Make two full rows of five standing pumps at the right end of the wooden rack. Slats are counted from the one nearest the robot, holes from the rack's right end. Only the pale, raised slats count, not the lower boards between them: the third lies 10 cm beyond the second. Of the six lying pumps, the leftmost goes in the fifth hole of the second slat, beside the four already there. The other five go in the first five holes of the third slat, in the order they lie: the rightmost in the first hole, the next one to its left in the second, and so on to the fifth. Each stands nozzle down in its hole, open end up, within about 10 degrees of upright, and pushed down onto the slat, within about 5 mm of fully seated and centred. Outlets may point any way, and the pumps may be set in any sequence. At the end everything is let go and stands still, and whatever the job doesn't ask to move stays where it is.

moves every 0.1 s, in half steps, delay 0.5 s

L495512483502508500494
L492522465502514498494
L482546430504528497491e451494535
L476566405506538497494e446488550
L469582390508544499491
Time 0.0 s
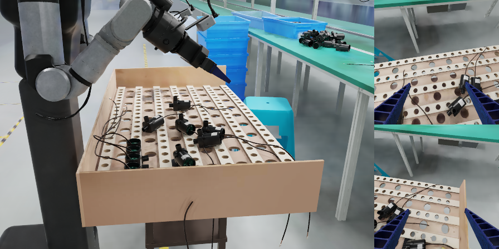C522 R522564490579557522528498404104e419560467 L509567595580560495495498400103e401561598

L468582382506546499494
L468582382506548499491e489490532
L468582384508548499494e508490535
L468582384508548497491
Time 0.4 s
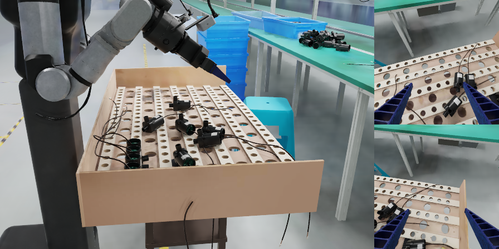C522 R522564490579557522528498404104e419560467 L507575582580557481476502403093e395561601

L470580381506546497494
L469582386508546497491
L470580383508548497494
L472578391508546497494
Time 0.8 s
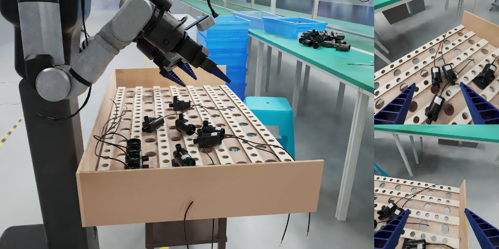C522 R522564490579557522528498404104e419560467 L501591558571557458445508417082e392559607

L474574397508542497500
L481556424506530497500
L487538449506520499500
L494520479504510499500
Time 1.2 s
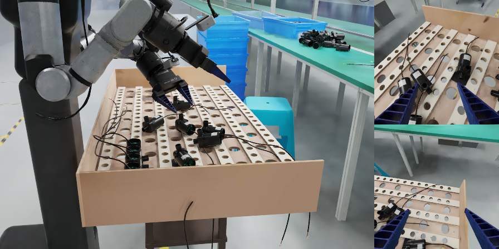C522 R522564490579557522528498404104e419560467 L495607533554557438420513441071e401558608

L499504492e514496502
hold
hold
hold
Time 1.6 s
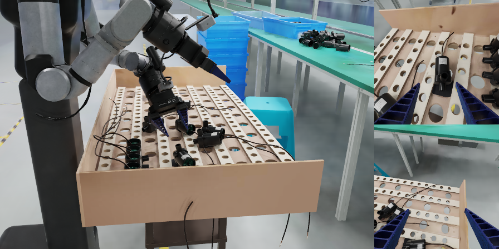C522 R522564490579557522528498404104e419560467 L490618516540559430409517462068e412558606

hold
L505512491500500500495
L509524482500500500495
L513542467502500502500
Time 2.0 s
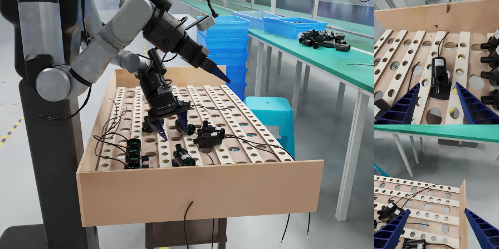C522 R522564490579557522528498404104e419560467 L490618515539559429409517463068e415558605

L520556462
L518558464e554490460
L516558473e559482468
L511544480
L506530489
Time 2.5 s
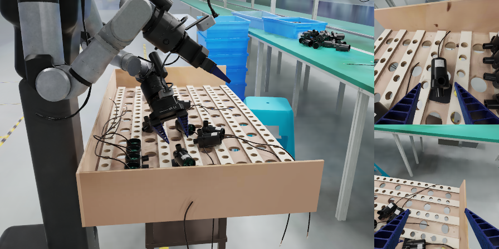C522 R522564490579557522528498404104e419560467 L492623512540559430409518463064e418558601

L503516495502500500460
L502506498500500500460e521490503
L500500498500498500460e517490507
L500500502502500500460
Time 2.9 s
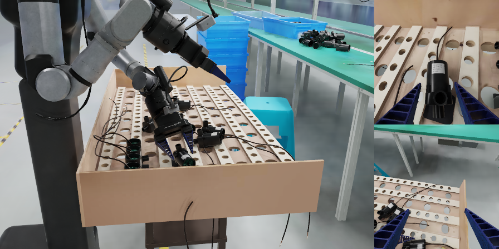C522 R522564490579557522528498404104e419560467 L496634505539559430409517463064e427556594

L500500500500502500460
L500500500500502500460
Le496502499
Le494504499
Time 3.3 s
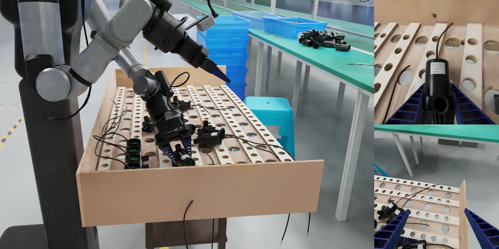C522 R522564490579557522528498404104e419560467 L496636504540560430409517462046e430555592

hold
R493502509503494508493 L500484498
R487504518505490515493 L500470500
R477504530509482529490e565478451 L500438500496498499490
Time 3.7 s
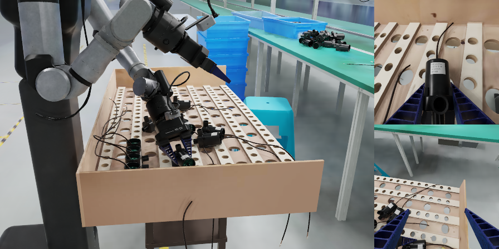C522 R522564490579557522528498404104e419560467 L496636505539560430408518464046e431554593

R465508546515472542494e583466441 L499420504
R463508545516468546491 L493410519485496496490
R462508551519468550493 L488410535479496495490
R460508553517468550490e580450468 L481424556475494496490
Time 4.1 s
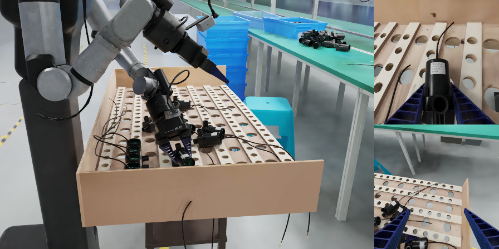C522 R521565492574561526532502405098e424559465 L496633505539560431408517464045e429555595

R460506553517466550493e571442454 L480420560468492493490
R458512550517466552490 L477430567470492491490
R458512552517468552493 L474430563470492493490
R456512554517466552490e564446507 L474430565470494493490
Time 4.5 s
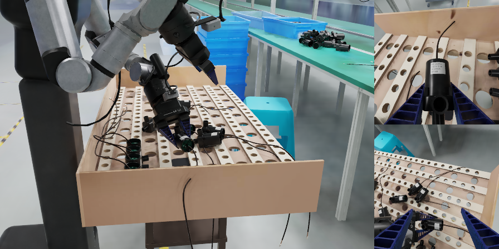C522 R511567504541577549548528417087e439552458 L494617510542554427410515460045e422555606

R456512554517466552493 L476428563472494491490
R458518552514472546500 L474434561474496490490e507438554
R455522556511474541500 L473436557472494492490
R465524544506484525500 L485454543481494495490
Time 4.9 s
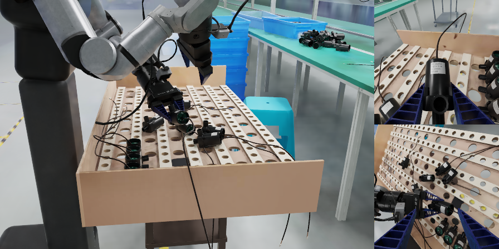C522 R502568516498576565551557436074e453542456 L490602523549534420414508450045e418546624

R475522533502494512500 L491472528489496496490
R489512516e504494499 L496484513495498497490
R495506505e505492493 L501496504
R501504496
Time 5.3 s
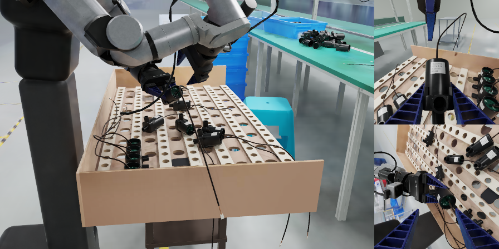C522 R492571527459560568541579455068e463535461 L485587536555513417416501445045e422533638

hold
hold
hold
hold
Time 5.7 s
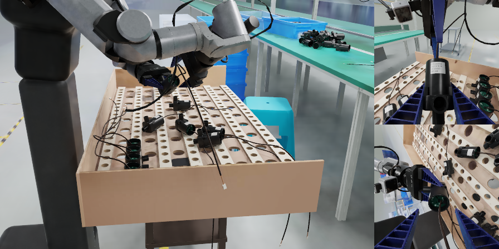C522 R489574532454557568538582457068e465533464 L483583540556509417417499444045e420530641

hold
hold
hold
R497504507498502502491
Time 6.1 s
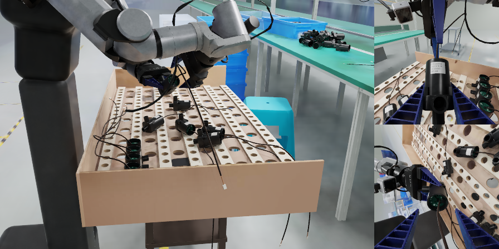C522 R489574532454557568538582457068e465533464 L484583540556509418417499444045e420530641

R492510512497504505491
R483520521497504507492
R478528526497504507500e495504493
R479522522e498498486
R485518509
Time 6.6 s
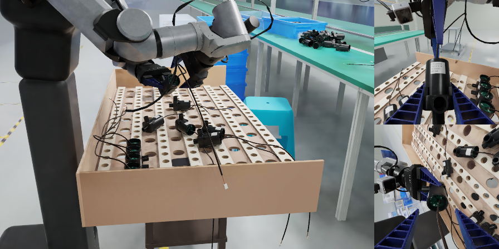C522 R489574532455558568538581456065e465533464 L484583540556509418417499444045e420530641

R493506507500498500460
R496504503500500500460
R498500500500500500460
R498500500500500500460e505492491
